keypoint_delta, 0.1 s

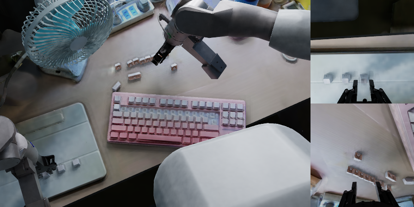R 15 920 519, -25 95 18, -60 -1 -80, 38. L -274 941 203, 1 100 0, -93 1 -37, 22. Camera 986, 0 93 38, 100 0 0

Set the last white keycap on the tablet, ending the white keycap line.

R500500500497500496502500503 L533481535503501507497501497
